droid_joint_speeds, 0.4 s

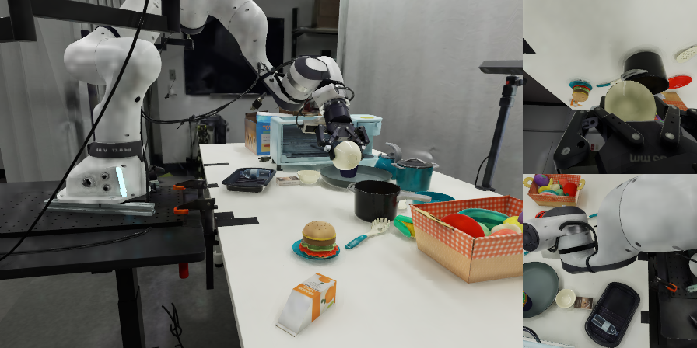R joints 55 45 -56 -115 -9 135 103, 587 -106 150, -5 -67 -74, 100 -1 -6, 81. Camera 155 -952 348, 22 94 -25, 97 -22 0

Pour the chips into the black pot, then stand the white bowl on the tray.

[0.05, -0.45, 0.06, -0.29, 0.12, 0.08, -0.15, 0.52]
